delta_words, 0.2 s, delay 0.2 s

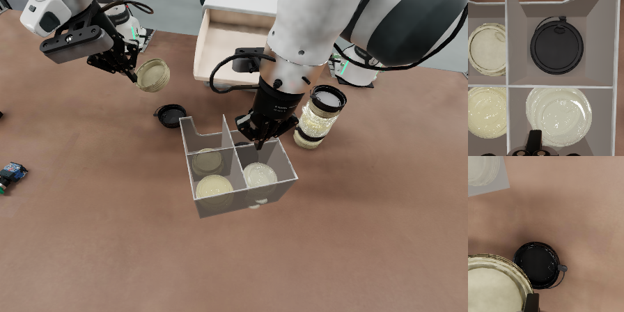R -224 364 494, 30 94 17, -94 32 -9, 1. L 87 374 307, -6 100 4, 96 4 27, 1. Camera 567, 7 81 58, 100 -9 0

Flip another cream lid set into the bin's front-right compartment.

R right 3 up 110 near 108 tipaway 5 ccw 13 tipright 36 close 1 L right 19 up 2 away 20 tipaway 1 tipright 2 close 1
